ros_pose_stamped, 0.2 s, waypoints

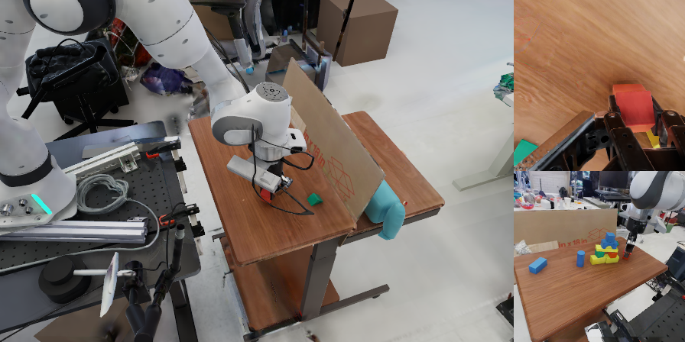R 564 -113 32, -1 1 -100, -64 77 1, 29. Camera 346 -739 837, 19 65 -73, 96 -29 -1
pose: {position: {x: 0.5639, y: -0.1129, z: 0.0321}, orientation: {x: 0.338, y: -0.941, z: -0.006, w: 0.002}}
gripper: {position: 0.0290}

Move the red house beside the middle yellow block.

pose: {position: {x: 0.5647, y: -0.1130, z: 0.0308}, orientation: {x: 0.337, y: -0.941, z: -0.003, w: 0.002}}
gripper: {position: 0.0000}
